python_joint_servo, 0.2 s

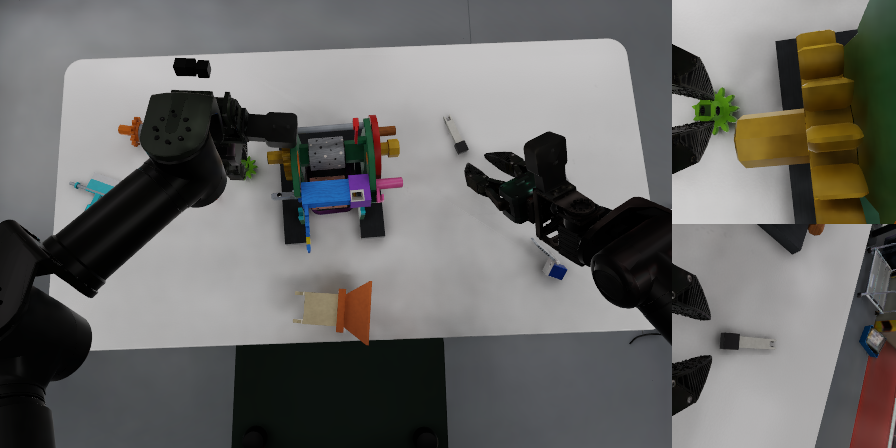R joints -30 -62 48 -100 -66 31 -6, 531 -276 56, 64 30 -71, 42 -91 -1, 34. L joints -68 26 -82 -67 -11 38 -73, 549 177 31, 1 0 -100, -100 6 -1, 20. Camera 284 -8 867, 17 1 -99, -3 -100 -1
right.servo_j([-0.526, -1.082, 0.839, -1.751, -1.157, 0.542, -0.113])
right.gripper.move(0.034)
left.servo_j([-1.181, 0.456, -1.431, -1.178, -0.198, 0.659, -1.268])
left.gripper.move(0.020)

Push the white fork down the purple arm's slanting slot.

right.servo_j([-0.536, -1.046, 0.835, -1.731, -1.173, 0.564, -0.156])
right.gripper.move(0.035)
left.gripper.move(0.006)
